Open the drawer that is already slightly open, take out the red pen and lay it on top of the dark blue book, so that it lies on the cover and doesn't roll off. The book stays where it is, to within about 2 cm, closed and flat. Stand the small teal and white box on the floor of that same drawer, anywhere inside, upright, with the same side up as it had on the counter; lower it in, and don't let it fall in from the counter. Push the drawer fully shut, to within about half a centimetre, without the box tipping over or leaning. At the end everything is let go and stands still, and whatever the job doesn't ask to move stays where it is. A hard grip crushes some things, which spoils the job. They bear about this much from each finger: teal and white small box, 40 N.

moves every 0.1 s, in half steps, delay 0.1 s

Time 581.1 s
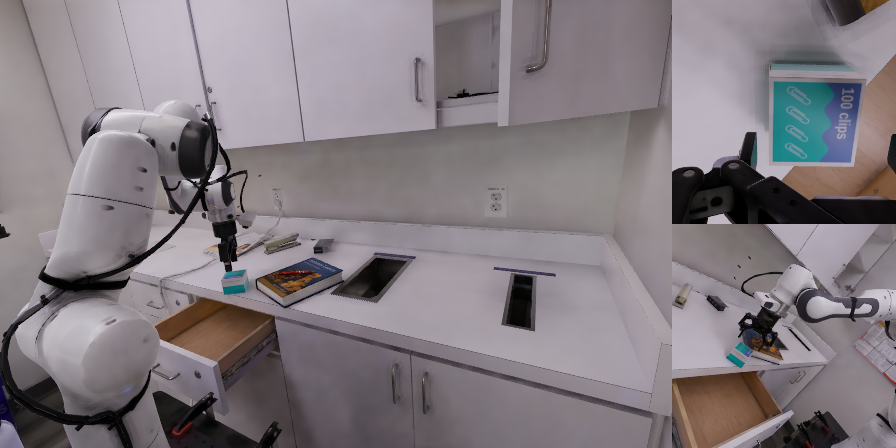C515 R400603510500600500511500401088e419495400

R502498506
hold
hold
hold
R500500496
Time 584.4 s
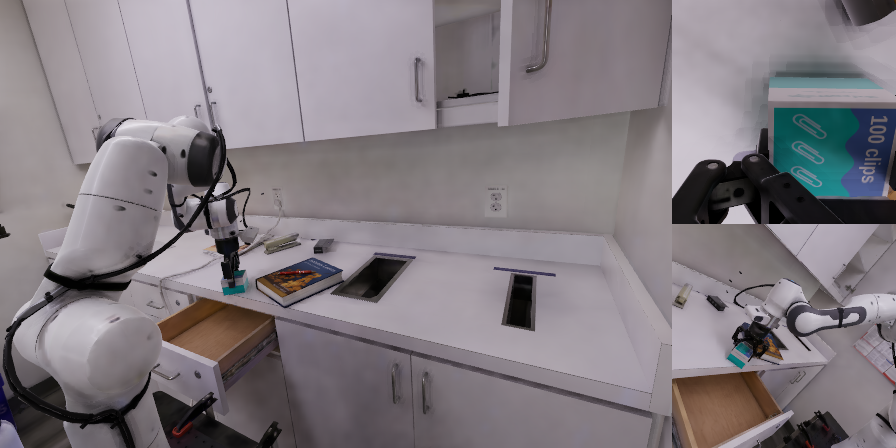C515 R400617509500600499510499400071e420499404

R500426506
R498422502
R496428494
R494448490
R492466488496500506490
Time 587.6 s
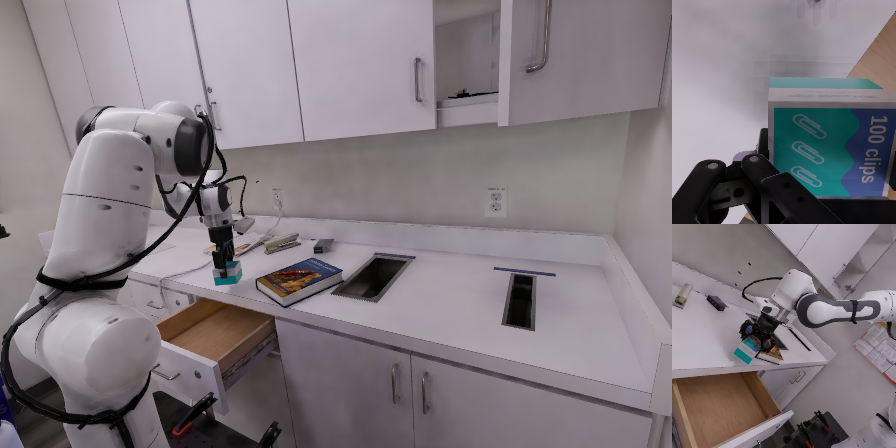C515 R395606505498600497500497400071e417493398

R463486421506542496490
R465490419506546494490
R473492433508538494490
R472502435508542494490
R470510433508548496490
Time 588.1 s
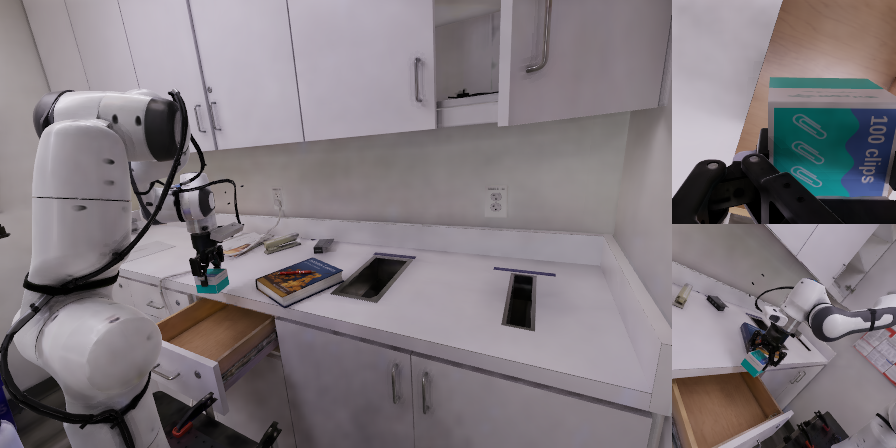C515 R387606491498600497476496403071e411487389

R470526435508554496490
R472538439506556496490
R478554451506556496490
R483566461508556496490
R491576476508554496490
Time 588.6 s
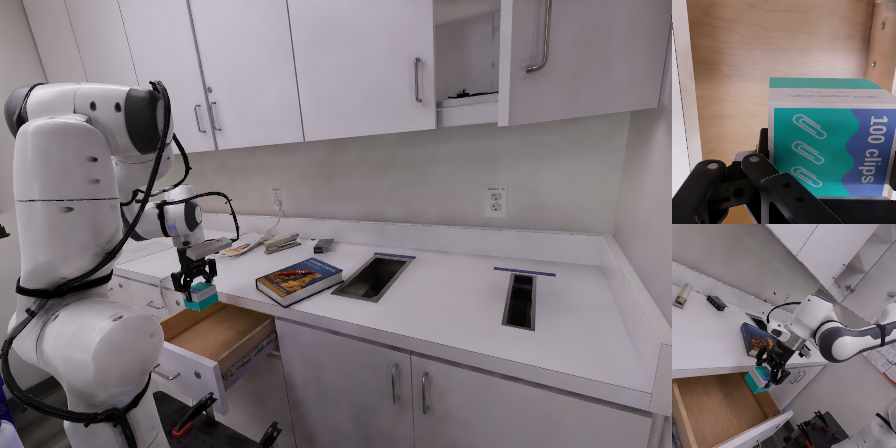C515 R381614479499600497447497416071e407484385

R496586490508552496490
R498574502506540496490
R498580508506538498490
R496584512506538498490
R496576512506534496490
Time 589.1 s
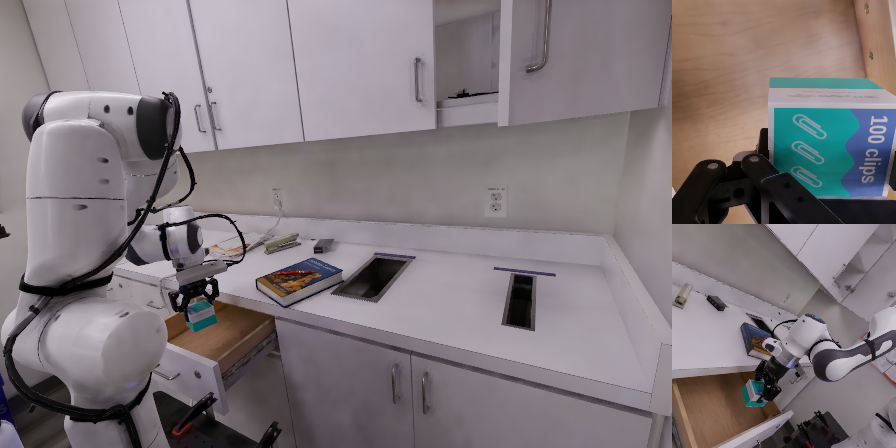C515 R380628475499600498424498435071e408487390

R494584510506534496490
R492584512506534498490
R492578512506530498490
R495572514504520498490
R495562516506510498490
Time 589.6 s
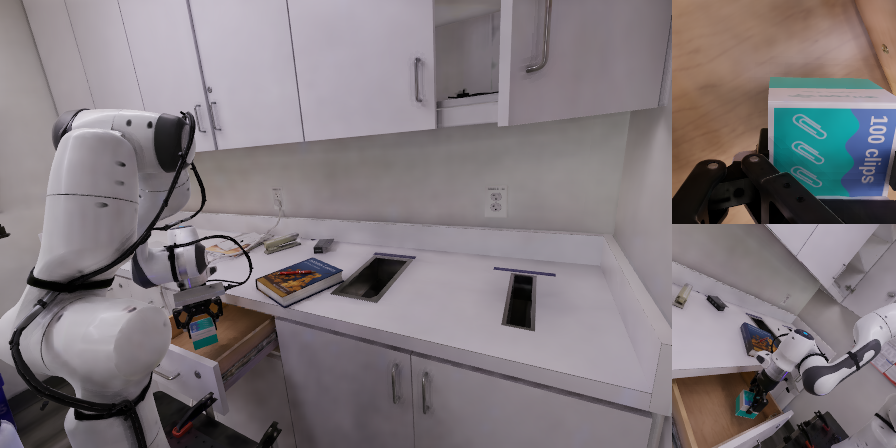C515 R380643474499600498412498453071e408493400

R495552520506504498490
R495544522506502498490
R495538522506500496490
R495532520506500496490
R495528520506500498490
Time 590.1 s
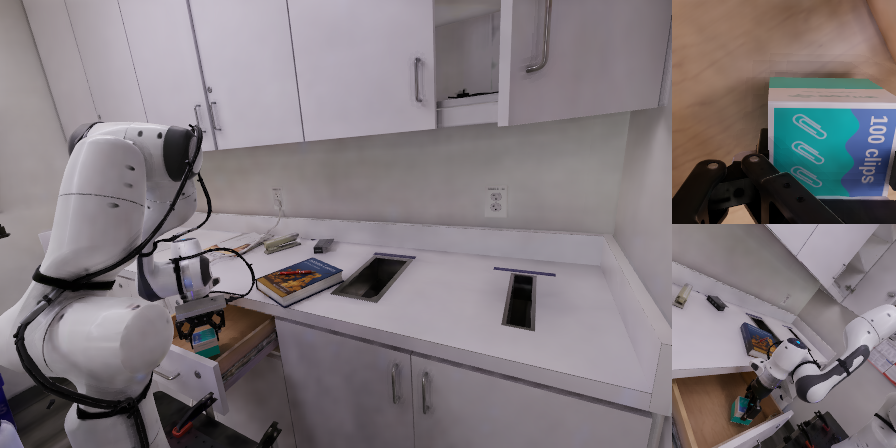C515 R380652474499600498410498456071e408498406

R495524518
R495524518
R497524518506500498490
R495520516506498496490
R495514516506498496490
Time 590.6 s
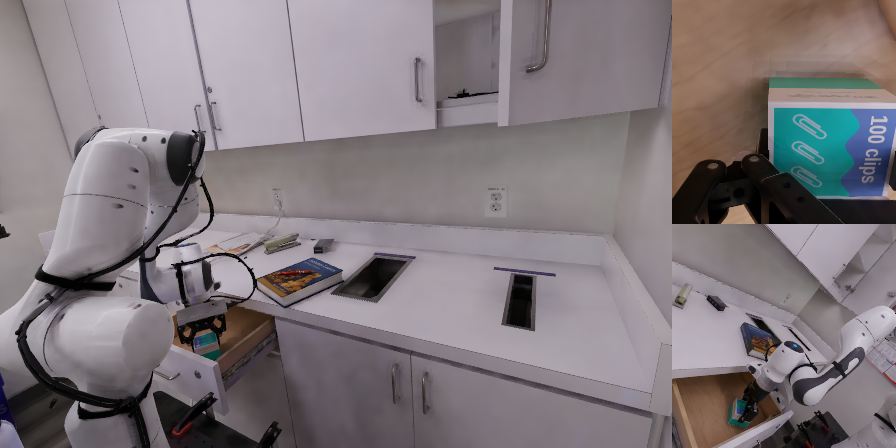C515 R380655474499600498410498456071e408500408

R493508516506498498490
R495506516
R495506516504500498518
R496504512504500498518
R496504510502500498518
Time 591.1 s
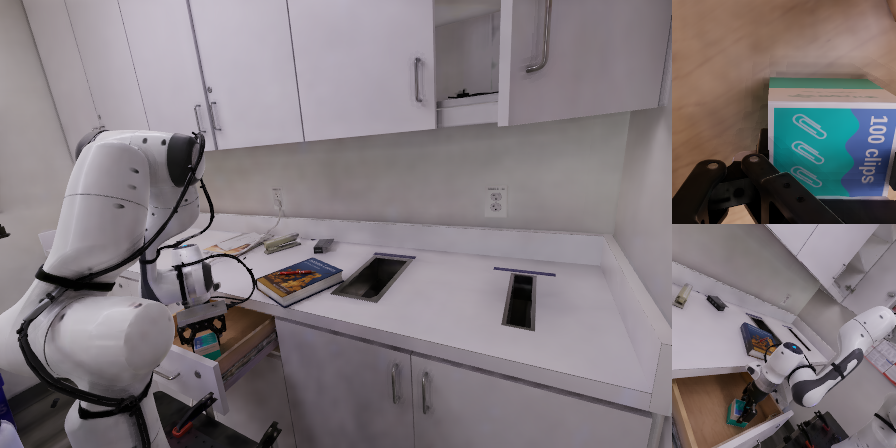C515 R380656475500600499411499455074e407501409

R498504504502500500511
hold
hold
hold
hold
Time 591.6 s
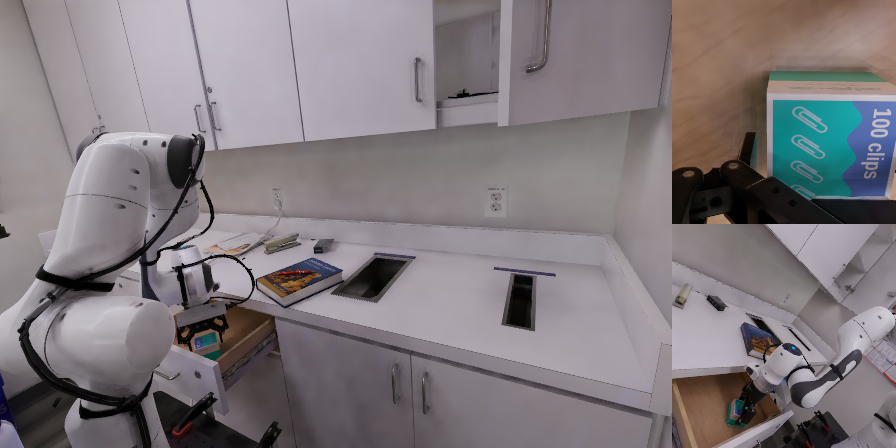C515 R380657476500600500410500455089e407502410

hold
hold
hold
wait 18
R500478500
R500454500
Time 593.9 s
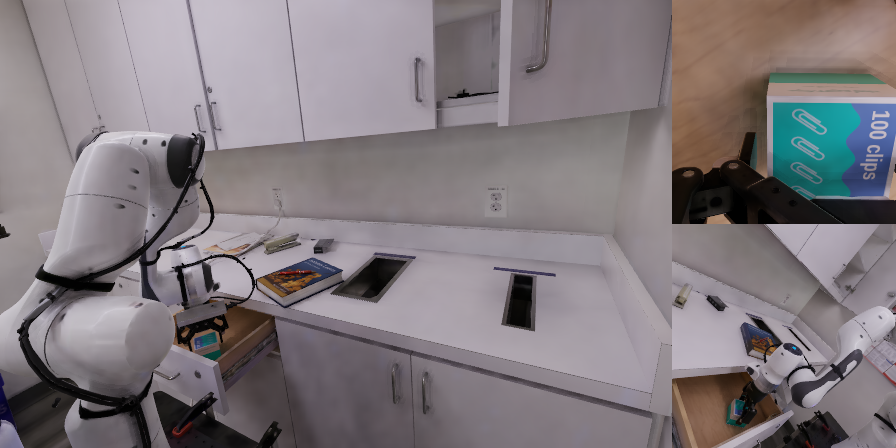C515 R380656476500600501410500455089e407501409

R500418498500504498500
R504390494498506496500
R501374484500522494500
R497370476504536492500
R489386460508546490460
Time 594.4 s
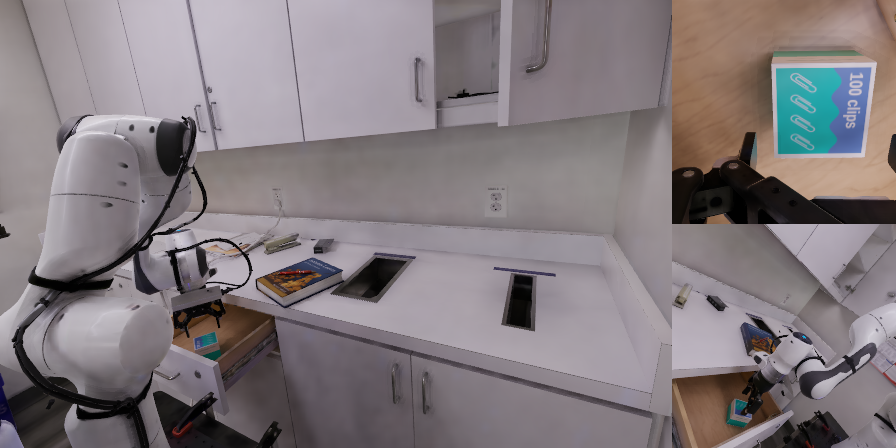C515 R379642478501600504408502460089e407494400

R478404447508554490460
R459434429508556490460
R449456420510556490460
R464476435506542492460
R466486435508540492460
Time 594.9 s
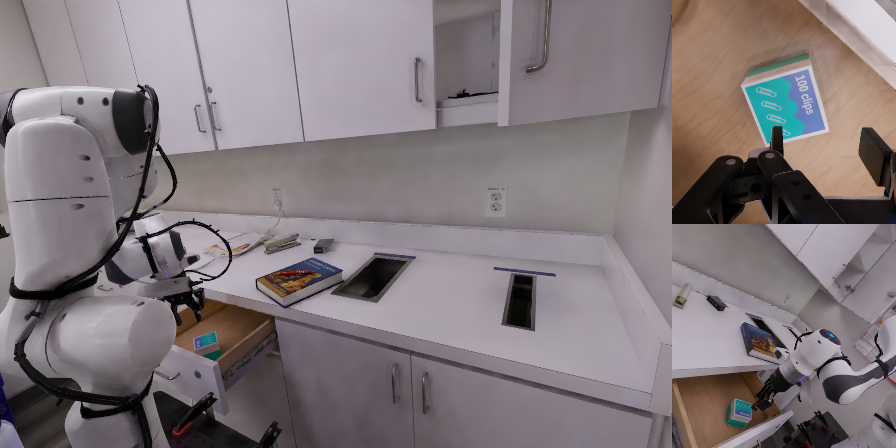C515 R373628469508599509401509489051e400484384

R466492437508542492460
R470494447508536492464
R460494441510538492474
R456492438510542490484
R462490447510536490494
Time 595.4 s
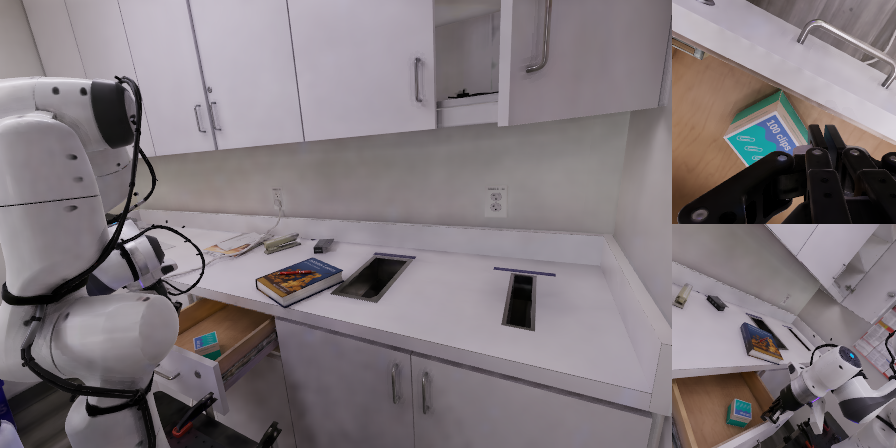C515 R365628457513598512402512513003e396482377

R458490444510538490500
R454490440512542490500
R460490449510536490500
R458500448510540490500
R458508450512546488500
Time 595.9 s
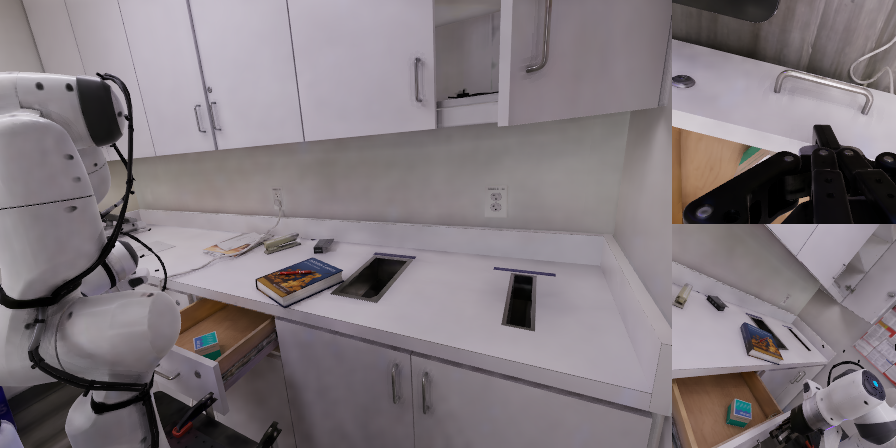C515 R357628446521597513408515536000e393481373

R462536455510538490500
R463560461508526492500
R473560477502516496500
R482576491500510498500
R486586507498506500500
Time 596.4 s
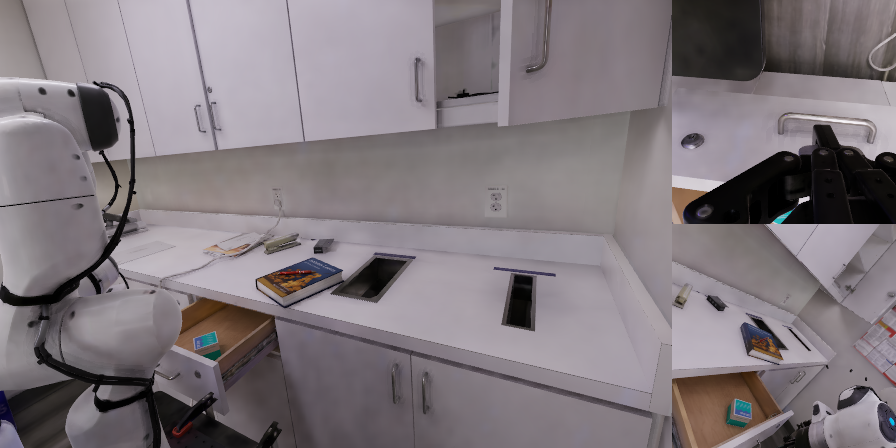C515 R352634437528595514416517552000e389482377

R483600515
R481588517
R479594521
R481598525
R481592527
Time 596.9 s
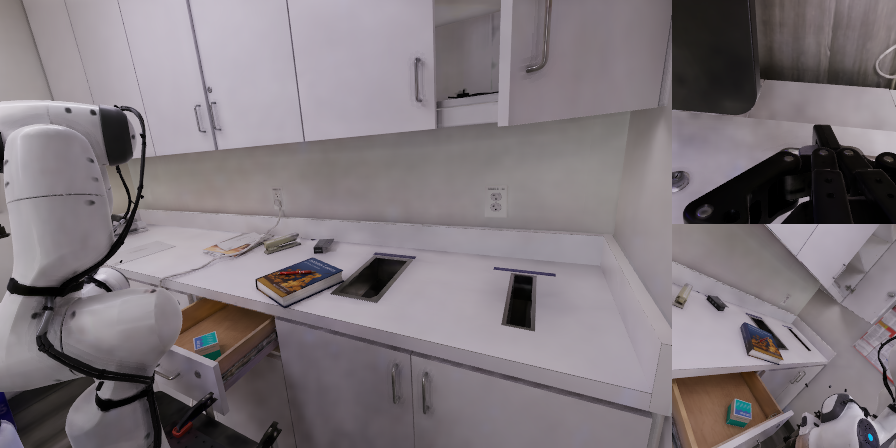C515 R353648436528595513417517552000e386489389

R493578540
R504562558
R515542576
R521528583
R527520591
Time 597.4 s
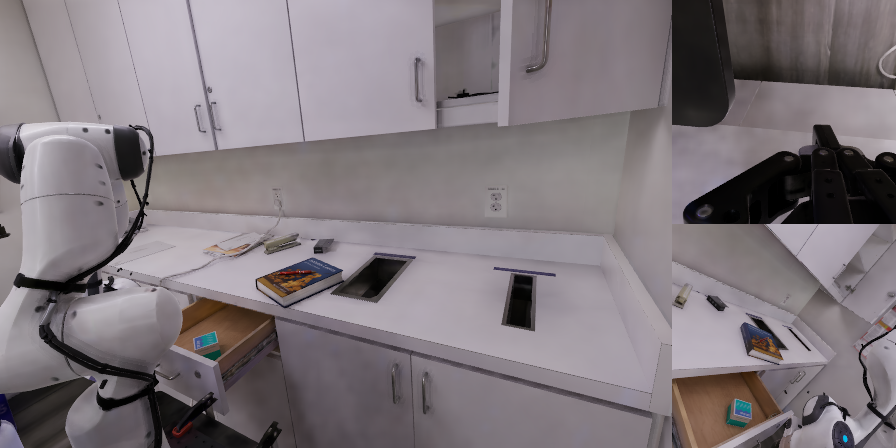C515 R356657442528595513417517554000e384496399

R534516597
R538514601
R544512610
R544512612
R544514610
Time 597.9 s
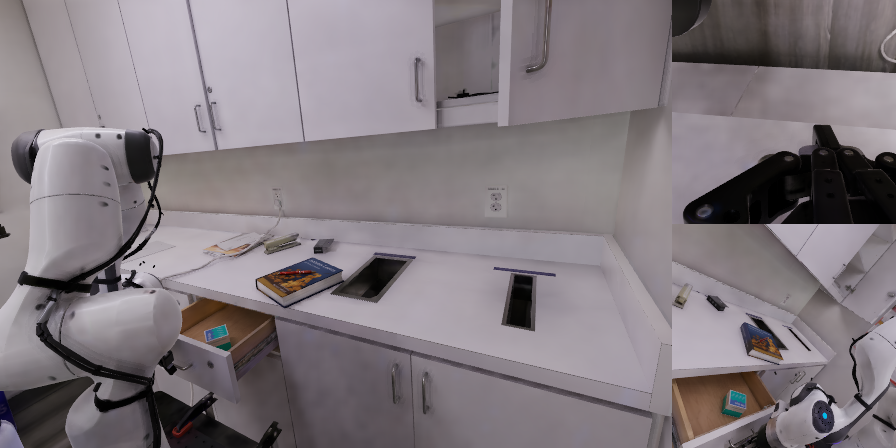C515 R363658456528595513417517554000e387498404

R531514591
R531516589
R531518587
R535520591
R529520579
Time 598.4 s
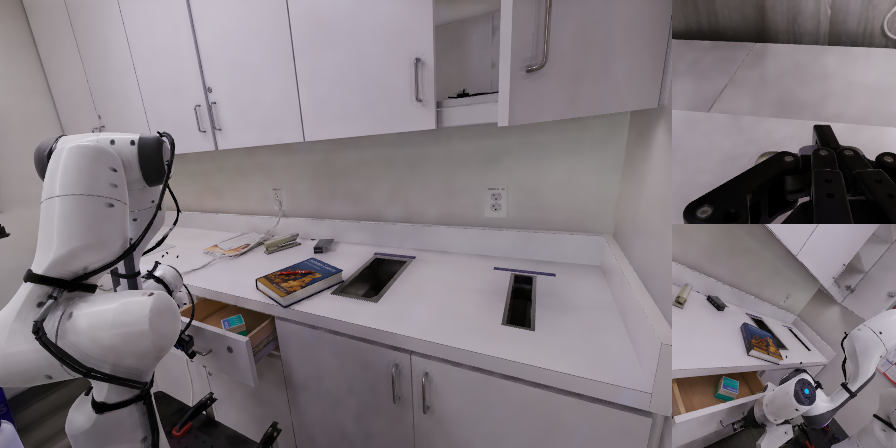C515 R371657471528595514417517553000e392501408

R533520585
R535518591
R540518595
R533518585
R533518581
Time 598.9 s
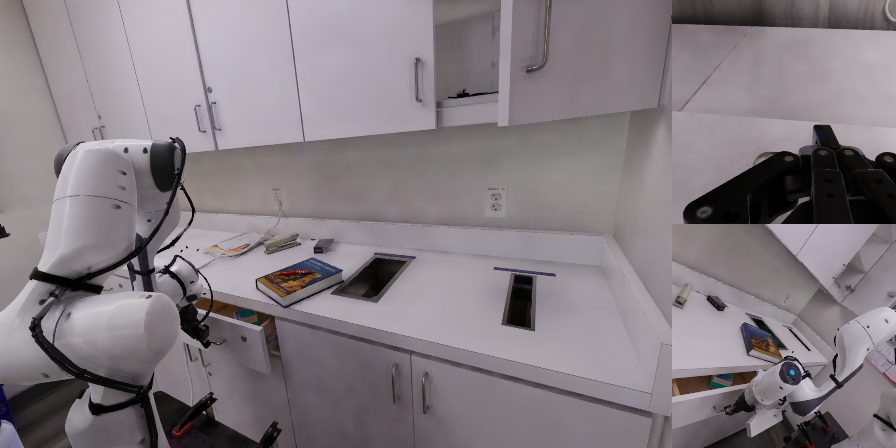C515 R378657483527595514417516553000e396504412

R527518571
R524520561
R520520551
R518520543496502496500
R515520537496502496500
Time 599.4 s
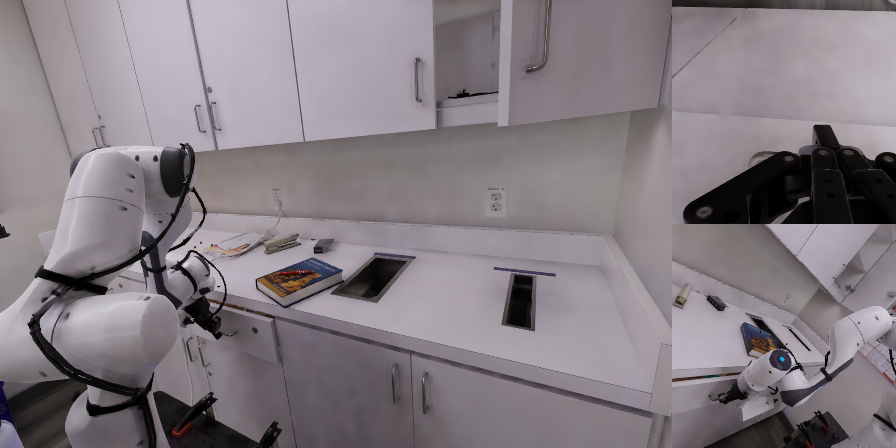C515 R383657494526595515416515553000e398508415

R513520532496502496500
R513518530496502496500
R513518530496502496500
R513518530494502496500
R513518528494502496500
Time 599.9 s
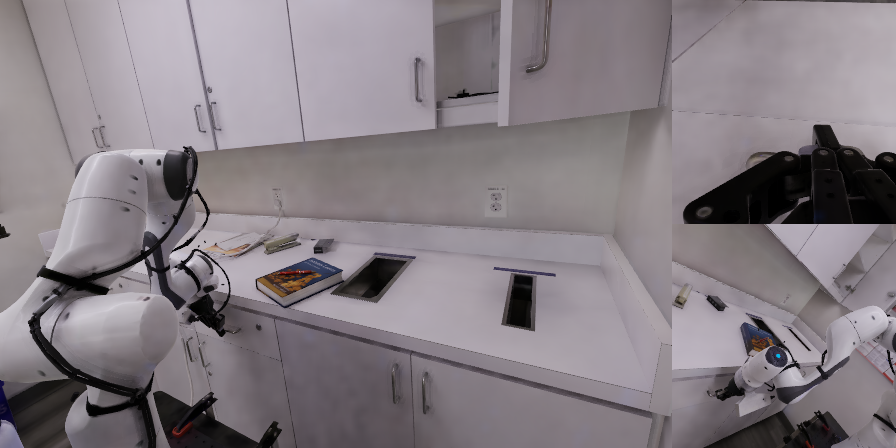C515 R385658497527595515416515553000e399509416

R513516526496502496500
R511514526
R511512526
R511512526
R511512526
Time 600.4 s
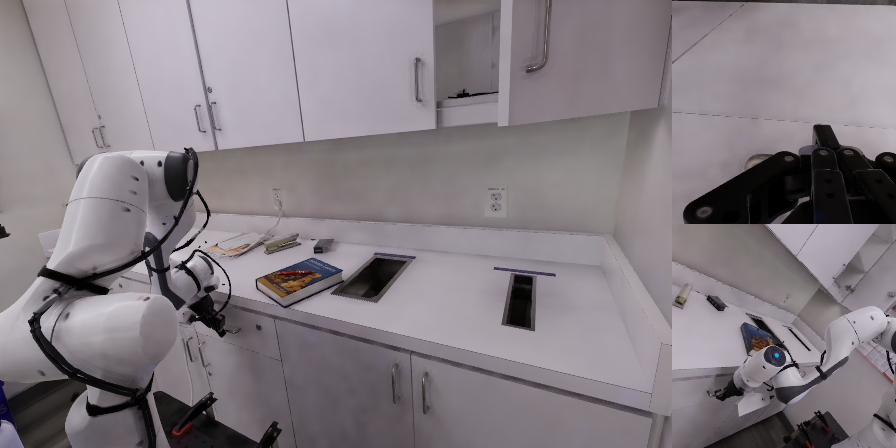C515 R385658497527595514417515553000e399510417

R511510526
R511506524
R509502524
R509500524
R509498524
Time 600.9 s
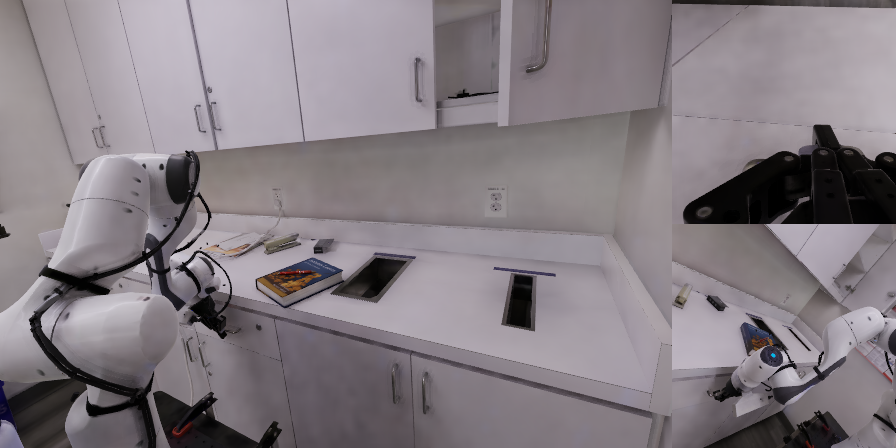C515 R385660498527595513417516553000e399511417

R509498524
R496486498
R483474473500502500500
R483474471
R470440445500502500540
R457410418500502500540
R452390402500502500540
R456380396498504498540
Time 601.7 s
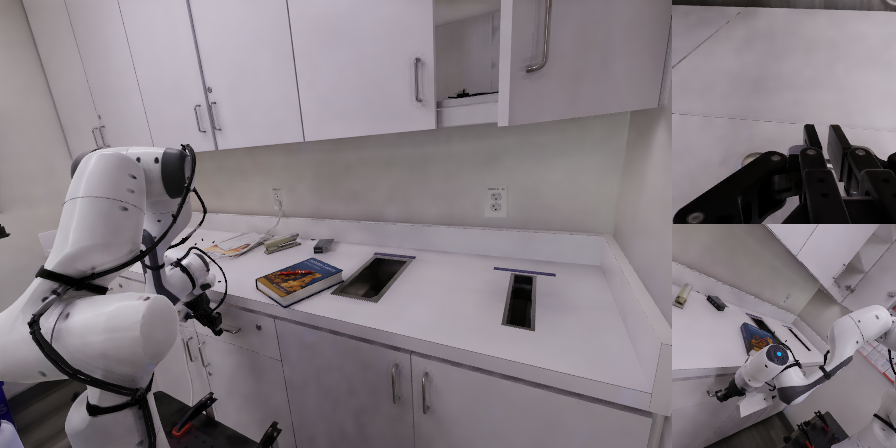C515 R381654495526596514416515552018e398507414

R471396407498504496540
R481418419498504496540
R494450436498502498540
R498476450498502498539
R501492462496502498529
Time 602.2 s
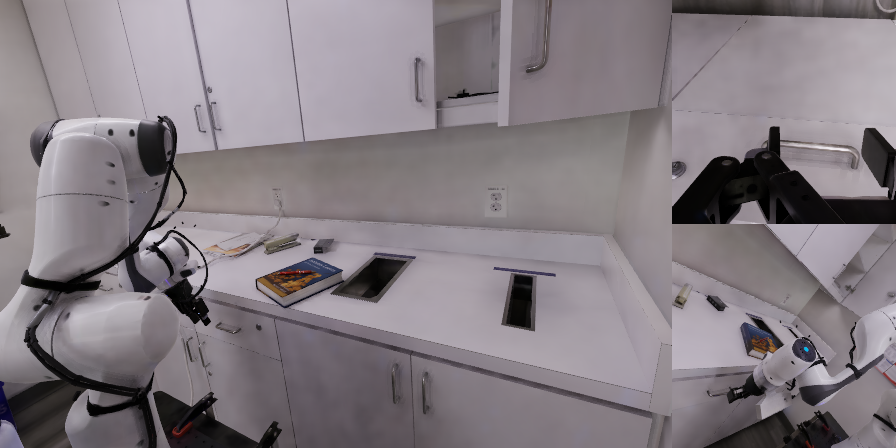C515 R376638486527595515416515553064e397495401

R499498468496502500520
R497498472496502500511
R497496474
R497494478
R497492484
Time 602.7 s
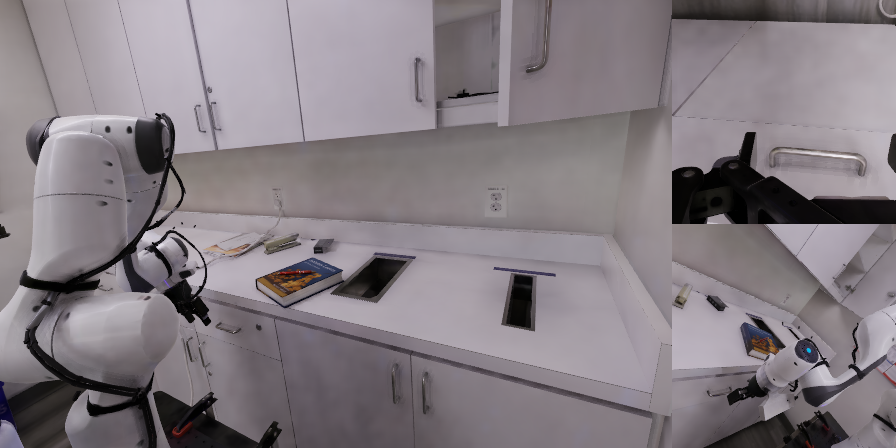C515 R376638483527595513417516553088e397494400

R498494490
R498496496
hold
hold
R500502504
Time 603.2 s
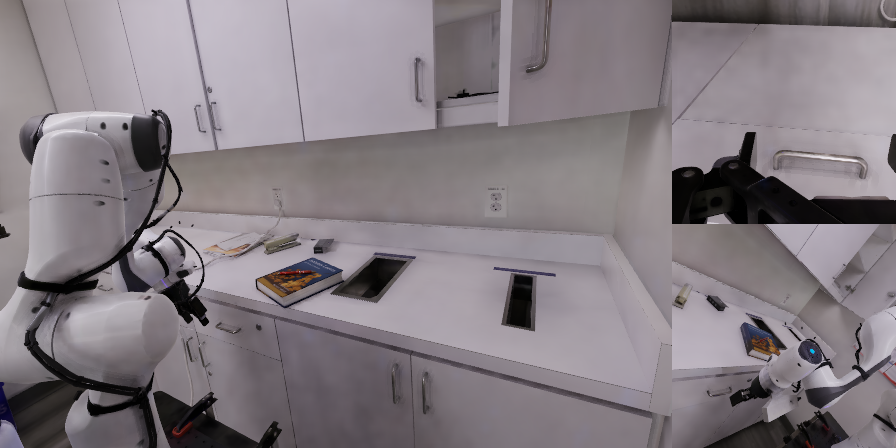C515 R376637481527595513417516553088e397492398

R500502504
R500502504
R500502504
R500502504
R500502504
R500502504
R500502504
R500502504
R500502504
R500502504
R500502504
R500504502
R500504502
R500504502
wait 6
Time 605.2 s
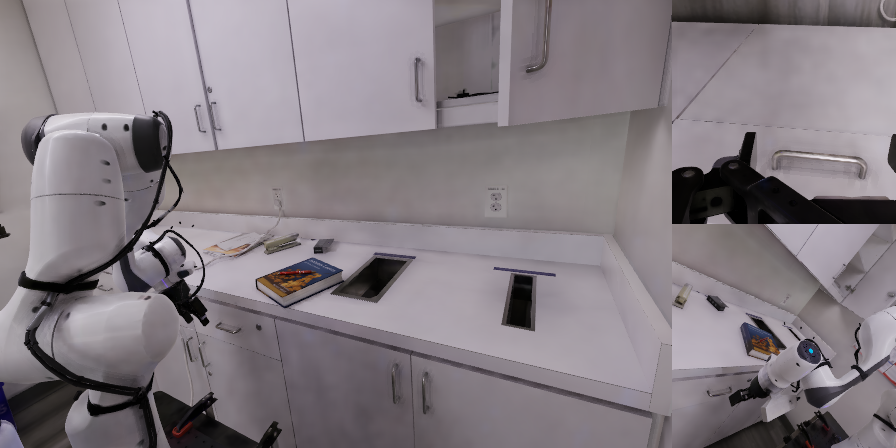C515 R376638481527595513417517553088e397493399

hold
hold
hold
hold
hold
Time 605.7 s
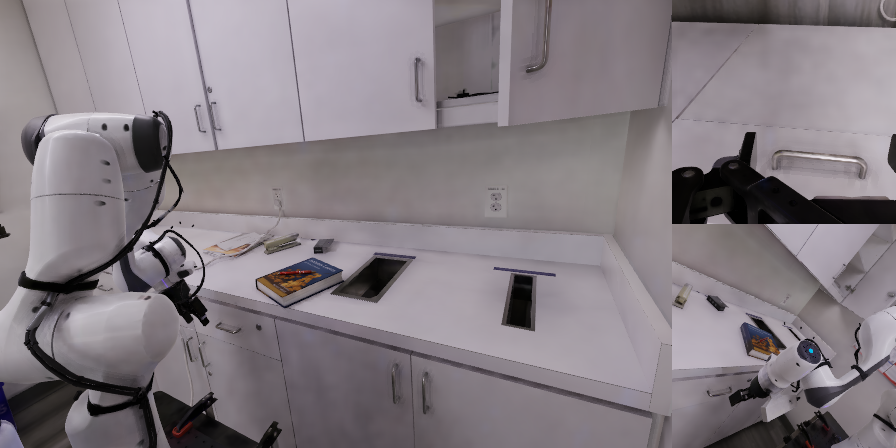C515 R376638481527595513417517553088e397493399

hold
hold
hold
hold
hold
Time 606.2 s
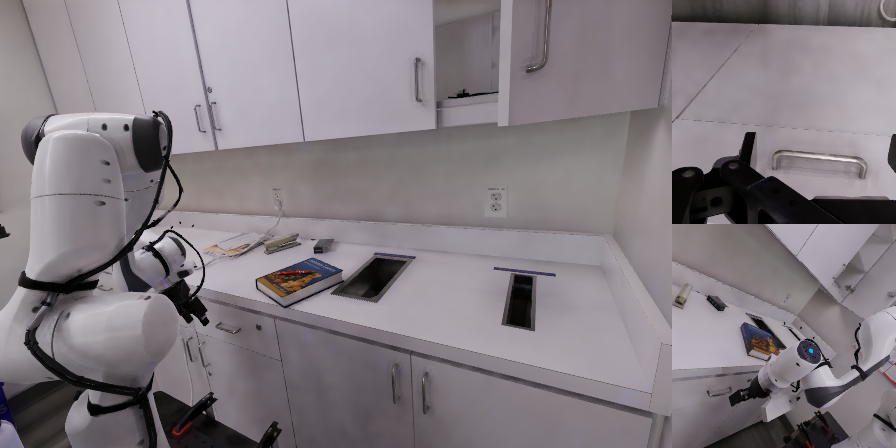C515 R376638481527595513417517553088e397493399

done
